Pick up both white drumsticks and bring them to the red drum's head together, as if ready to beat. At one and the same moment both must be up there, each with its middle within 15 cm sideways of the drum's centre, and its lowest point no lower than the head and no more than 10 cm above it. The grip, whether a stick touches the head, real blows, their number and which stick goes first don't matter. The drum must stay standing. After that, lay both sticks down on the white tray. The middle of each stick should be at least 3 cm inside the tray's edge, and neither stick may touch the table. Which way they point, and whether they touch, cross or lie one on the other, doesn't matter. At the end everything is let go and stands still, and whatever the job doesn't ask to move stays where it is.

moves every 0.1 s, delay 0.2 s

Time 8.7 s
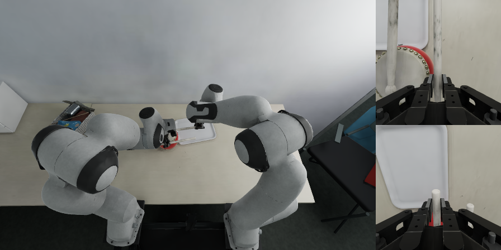C559 R518755402479598497517500401013e562624314 L476758376520598505521500402013e433618297

R498501508 L494498507
R497501509 L495498508
R497501511500499499490 L493497509
R498501509 L494497507
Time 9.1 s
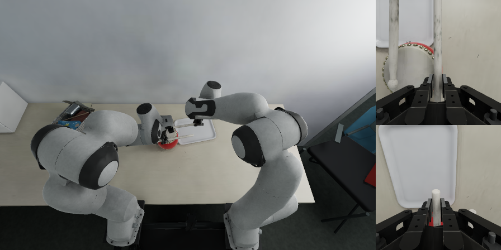C559 R517755407479598497518501402013e561626318 L474757380520598505521500402013e432618299

R499500507499499500490 L496497505
R498500507 L495498506
R498501508 L495498506
R498501507500499500490 L495498506
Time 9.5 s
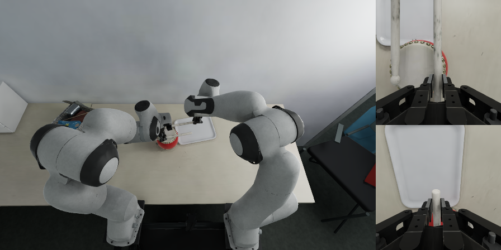C559 R516756410480598496519500402013e560628321 L471756383520598505521500402013e432618300

R499500503 L498498503
L499499501
hold
hold
